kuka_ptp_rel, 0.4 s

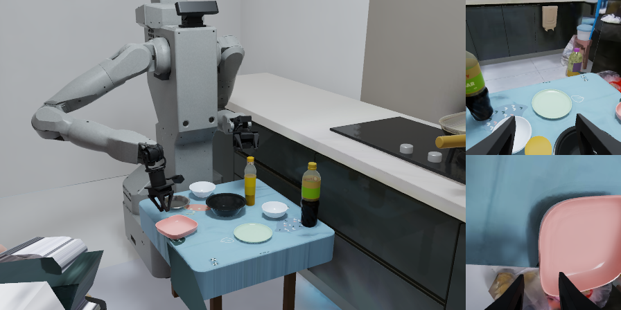R joints -4 -64 37 121 34 -28 62, 408 -268 66, 26 8 -96, 92 27 27, 30. L joints -35 7 -12 -137 -2 21 7, 402 93 238, 93 -34 -17, -34 -94 0, 54. Camera 1974 -814 875, -83 44 -34, 47 88 0

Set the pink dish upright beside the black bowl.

R: PTP_REL {A1 -0.28, A2 2.79, A3 1.85, A4 -4.36, A5 2.02, A6 2.22, A7 -1.66}
R: GRIP(30.0)
L: PTP_REL {A1 0.37, A2 -0.03, A3 0.27, A4 4.38, A5 0.22, A6 -3.88, A7 0.06}
L: GRIP(53.8)
